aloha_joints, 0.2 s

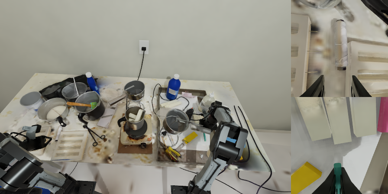R joints -21 116 85 -59 -1 -17, 356 -443 42, 2 1 -100, -7 -100 -1, 7. L joints 63 92 54 -40 36 46, 229 534 77, 61 -12 -79, 13 -96 25, 37. Camera -65 -50 869, 64 1 -77, 4 -100 2
[1.095, 1.604, 0.945, -0.694, 0.633, 0.799, 0.37, -0.363, 2.022, 1.490, -1.025, -0.014, -0.298, 0.07]

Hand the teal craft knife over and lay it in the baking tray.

[1.088, 1.613, 0.948, -0.691, 0.629, 0.790, 0.36, -0.365, 2.024, 1.491, -1.018, -0.013, -0.298, 0.00]
